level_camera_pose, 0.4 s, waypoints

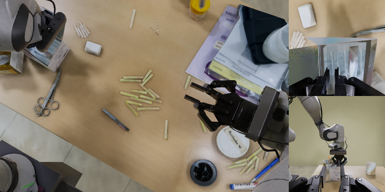R 117 776 168, -90 0 43, 43 0 90, 30. L -323 999 396, -1 100 1, -52 0 -85, 13. Camera 1095, 0 98 20, 100 0 0
R529694292410500543543500590030 L419750349499600501448500415013

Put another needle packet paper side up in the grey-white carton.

L419749347500600500449500414000
